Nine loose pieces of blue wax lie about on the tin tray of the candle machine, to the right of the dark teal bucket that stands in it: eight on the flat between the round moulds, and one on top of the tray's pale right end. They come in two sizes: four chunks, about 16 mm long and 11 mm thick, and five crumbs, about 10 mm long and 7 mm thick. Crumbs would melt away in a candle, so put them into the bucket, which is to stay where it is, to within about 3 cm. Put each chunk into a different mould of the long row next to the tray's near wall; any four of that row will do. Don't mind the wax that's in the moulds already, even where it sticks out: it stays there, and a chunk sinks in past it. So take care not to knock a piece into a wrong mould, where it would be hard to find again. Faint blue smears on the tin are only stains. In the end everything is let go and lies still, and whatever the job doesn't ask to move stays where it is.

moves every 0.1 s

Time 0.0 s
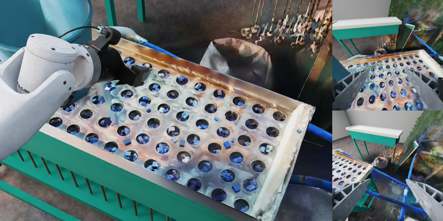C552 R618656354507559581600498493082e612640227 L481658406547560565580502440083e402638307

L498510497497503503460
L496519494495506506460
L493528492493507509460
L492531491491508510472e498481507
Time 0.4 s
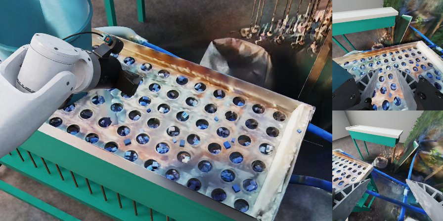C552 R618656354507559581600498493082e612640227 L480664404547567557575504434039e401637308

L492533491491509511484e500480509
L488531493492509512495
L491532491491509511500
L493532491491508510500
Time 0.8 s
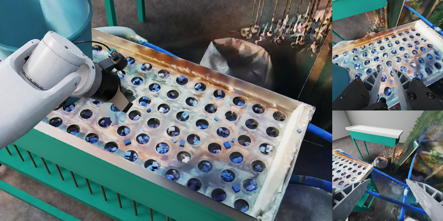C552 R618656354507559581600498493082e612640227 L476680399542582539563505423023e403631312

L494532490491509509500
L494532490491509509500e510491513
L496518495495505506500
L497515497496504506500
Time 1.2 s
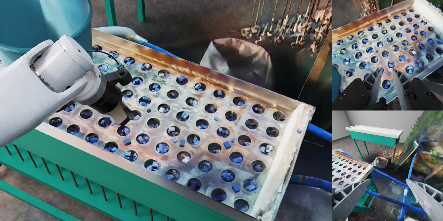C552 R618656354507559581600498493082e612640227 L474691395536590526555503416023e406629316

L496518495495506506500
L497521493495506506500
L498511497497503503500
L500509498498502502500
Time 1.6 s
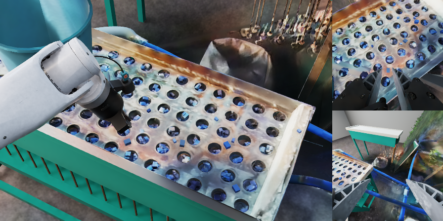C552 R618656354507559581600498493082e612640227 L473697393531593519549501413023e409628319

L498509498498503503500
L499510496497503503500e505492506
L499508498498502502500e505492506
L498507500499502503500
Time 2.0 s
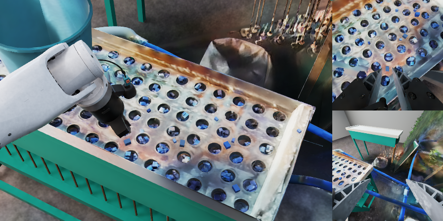C552 R618656354507559581600498493082e612640227 L472700392529595515546500411023e410627320

L499506499498502503500
L500506498498502502500
L499506498498502502500
L499504499
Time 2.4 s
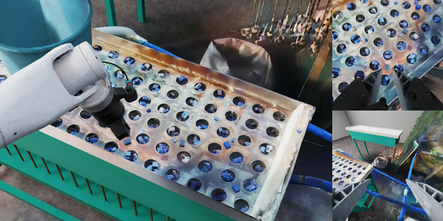C552 R618656354507559581600498493082e612640227 L472703391526596511544498410023e412627322

hold
hold
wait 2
L501505500
L501511500
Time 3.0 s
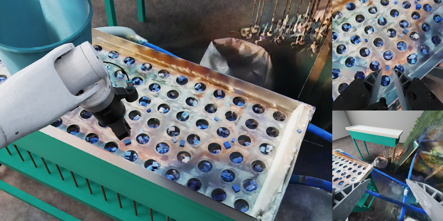C552 R618656354507559581600498493082e612640227 L472704392526596511543499410023e412627322

L501517499
L501519499
L501516500
L501513500
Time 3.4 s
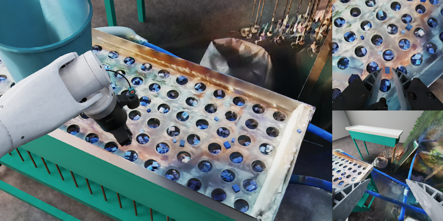C552 R618656354507559581600498493082e612640227 L472710392526596511543499410023e414629323

L501509500
L501506499
L500503499500499499483e499496500
L500502499500499499483e499496500
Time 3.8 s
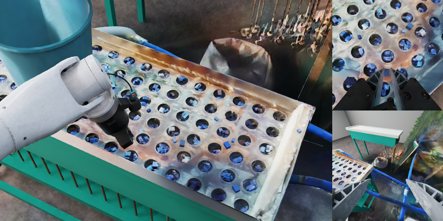C552 R618656354507559581600498493082e612640227 L473712391527596511544498410013e414630323

L497500501501500501491
hold
hold
hold
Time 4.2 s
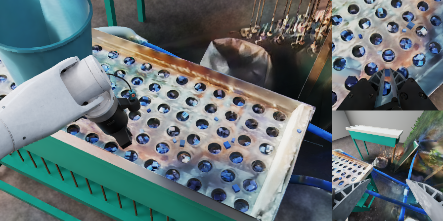C552 R618656354507559581600498493082e612640227 L473712392526596511544499410011e414629323

L498482499
L496465498
L497472501
L499490502
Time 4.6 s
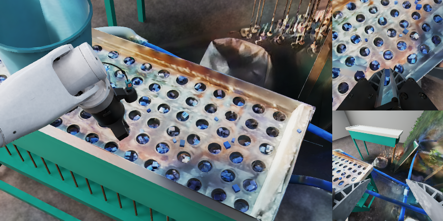C552 R618656354507559581600498493082e612640227 L472703391526596512544499410010e412625322

hold
hold
L506499494499495502490
L512498488497491503490
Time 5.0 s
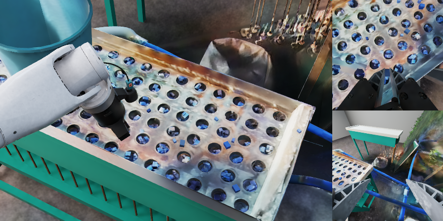C552 R618656354507559581600498493082e612640227 L472703390524596512549499413010e412624322

L521498481496489503490
L522497480497487505490
L519499480497484508490e521451516
L518501478496482509490e523466515
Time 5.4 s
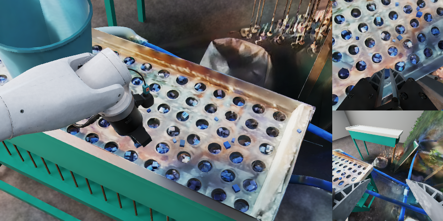C552 R618656354507559581600498493082e612640227 L480703384520597510561496421010e415616326

L516506478496482510490e524478514
L514509480496484509490e524486512
L511509485497489506490
L507509493499493504490
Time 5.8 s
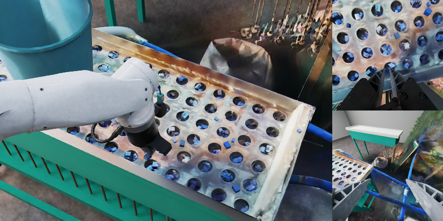C552 R618656354507559581600498493082e612640227 L486706377508599508578498437010e424610331

L504510497499493503490
L503510497498494503490e516491506
L501510497499495503490e516489505
L500504501
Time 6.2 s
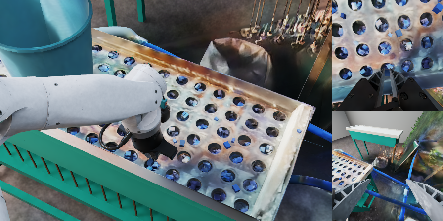C552 R618656354507559581600498493082e612640227 L487710376505600506582500443010e428608333

L500504501
L500506501
L500508500499499500490
L500507499e509494502
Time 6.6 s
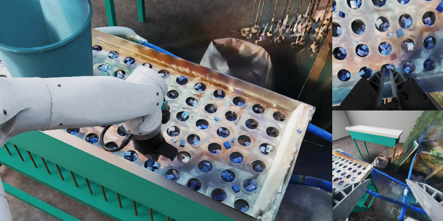C552 R618656354507559581600498493082e612640227 L487711376504600507583500444010e429608333

L500504500500499500514e508492502
L499500502501500501511
L500499501500500501509
hold
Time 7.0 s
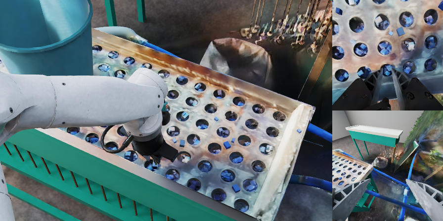C552 R618656354507559581600498493082e612640227 L487712376504600506583500444020e431606333

hold
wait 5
L501494501501498499500
L503488502502496499500
L509485506502494499496
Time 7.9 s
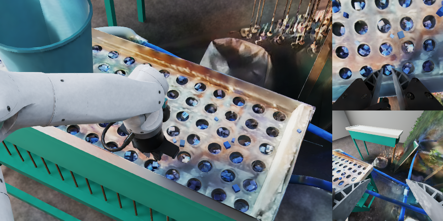C552 R618656354507559581600498493082e612640227 L488710376504600507585501447021e431605333

L514484509503492499500
L521486515504490498500
L525489518505488498500
L517495512503493499500e517495503
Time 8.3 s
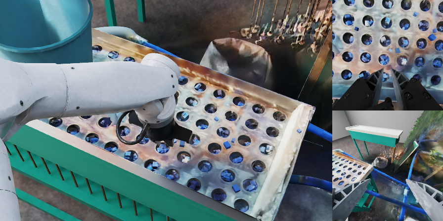C552 R618656354507559581600498493082e612640227 L495705382504599513592501461017e437603335

L516500508502494499500
L515502511503491499500
L516502511503491499500
L510503505502495500500
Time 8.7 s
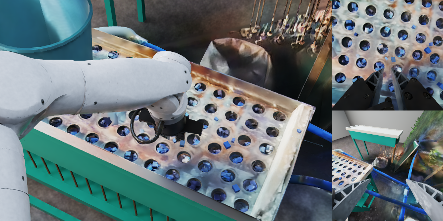C552 R618656354507559581600498493082e612640227 L500705386503598517596502471017e442603336

L509503505502496500500
L509503504501495499500e503511502
L509503504501495499500e502513502
L508504503501495499500
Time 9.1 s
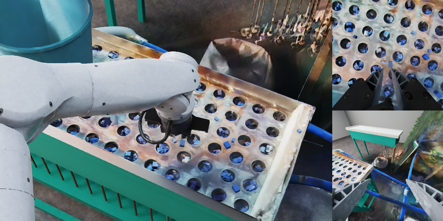C552 R618656354507559581600498493082e612640227 L503705388502598520598502478017e445606337

L506503504501496499500
L507503503501496499500
L507503503501496499500
L506502501e500511501
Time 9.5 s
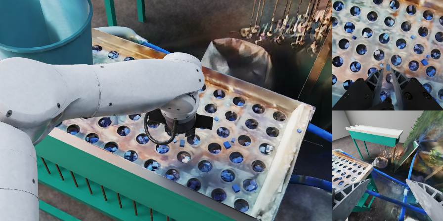C552 R618656354507559581600498493082e612640227 L505706390502598521599502483017e447607337

L503501500e497510500
L501502499
L499502500
hold
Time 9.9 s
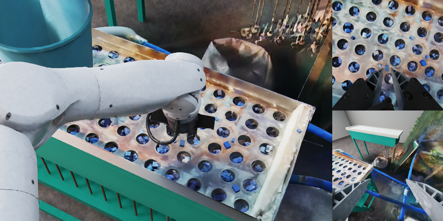C552 R618656354507559581600498493082e612640227 L507706390502598521599501483017e446609337

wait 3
L500506500500498500500
L500512500
L500516499
L501516500501499500500
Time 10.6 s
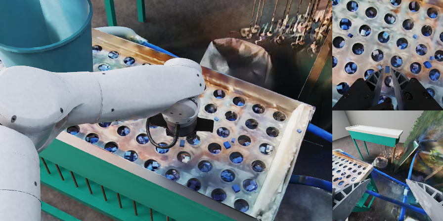C552 R618656354507559581600498493082e612640227 L506710390502598521599501485017e447611337

L500512500e500513500
L501508499e499512500
L501503499499500500489
L500501500499500500489
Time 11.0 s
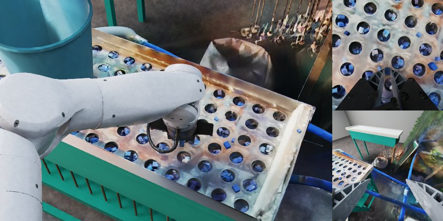C552 R618656354507559581600498493082e612640227 L506713390501598522599502486011e447615337

L501500500500500500495
L502500499
L502500499
L502500499
L501483497
L501465496
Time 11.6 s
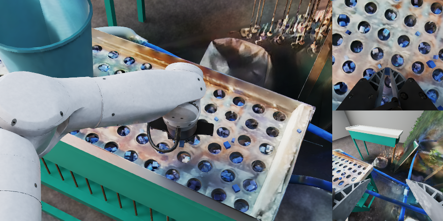C552 R618656354507559581600498493082e612640227 L506710389501598521599502486011e446614337

L501470500
L501488502e494499499
Le497505500
hold
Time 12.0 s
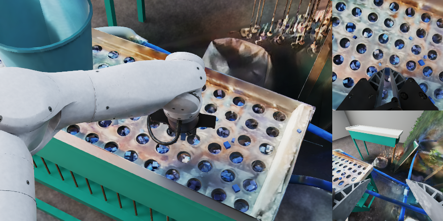C552 R618656354507559581600498493082e612640227 L507705389502598522599502486011e444612337

hold
L498500501
hold
hold
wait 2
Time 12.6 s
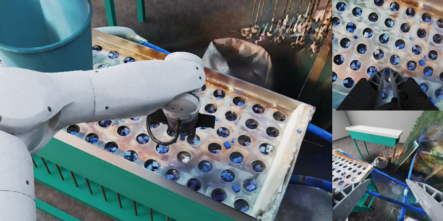C552 R618656354507559581600498493082e612640227 L506705389502598522599502486011e444612337

L497499491498504500490
L494499481496509501490
L492500473495513501490
L491501469495514501490
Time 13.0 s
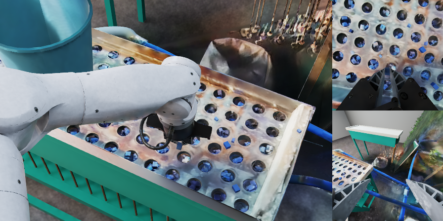C552 R618656354507559581600498493082e612640227 L504705381503599516596502472011e439611336

L494501480497508501490
L496503484497507501490e490505498
L495505482496509501490e490506498
L495507479496508500490
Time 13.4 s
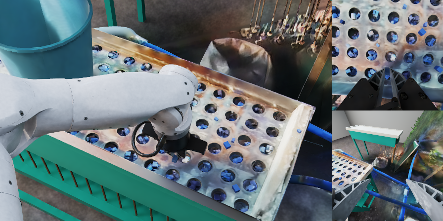C552 R618656354507559581600498493082e612640227 L501706374503599511592502461011e435612335

L498504487498504500490
L498506491498504500490
L498508492498504500490
L497509491498504500490
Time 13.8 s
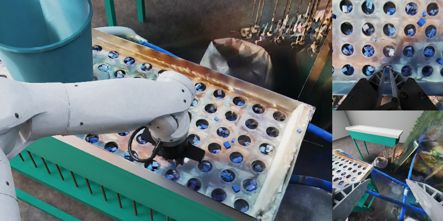C552 R618656354507559581600498493082e612640227 L500708371503600509590501456011e434613335

L499508492498503500490
L499508495
L500508497499501500490
L500508498
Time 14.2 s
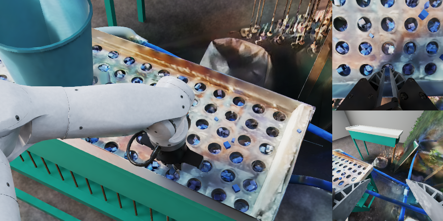C552 R618656354507559581600498493082e612640227 L500711369503600508589501454011e434614335

L501507498
L501505498500501500517
L501502499500501500517e504496501
L502501499499500500514e504496501
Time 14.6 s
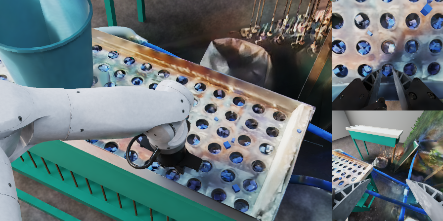C552 R618656354507559581600498493082e612640227 L500713369503600507588500453025e434614335

L502499500
hold
hold
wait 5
L502493500501502500500
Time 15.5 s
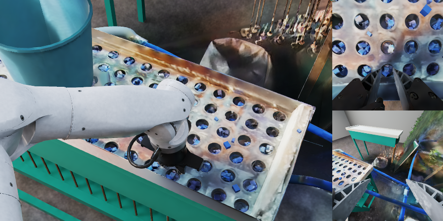C552 R618656354507559581600498493082e612640227 L500713369503600507588500453026e435614335

L504488499501504499500
L511482498502507498500
L517480496502509497500
L525483494503511496500
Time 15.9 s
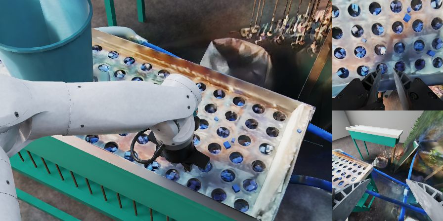C552 R618656354507559581600498493082e612640227 L505706368507599509583499444026e435611335

L529487492503512496500
L530493489502513497500
L531497490503513497500
L531502490503513496500e518498503
